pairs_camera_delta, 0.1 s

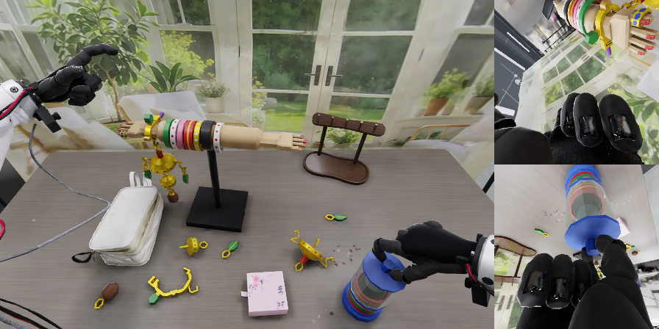R 274 200 520, -47 74 49, 28 65 -71, 20, tips -16 -137 204, -4 -157 196, -10 -117 108, 4 -115 106, 15 -113 96. L -299 -178 569, 99 6 -15, 15 -66 74, 93, tips -66 102 194, -46 217 193, -8 129 111, 4 125 97, 20 119 86. Camera 690, -1 -73 -68

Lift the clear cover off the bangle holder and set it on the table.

R: position x=+0 y=-33 z=-31 rotation rx=+0.6 ry=-0.1 rz=-0.2 grip=-11 thumb thumb_x=+0 thumb_y=+0 thumb_z=+0 index index_x=+0 index_y=+0 index_z=+0 | L: position x=+0 y=+0 z=+0 rotation rx=+0.0 ry=-0.1 rz=+0.1
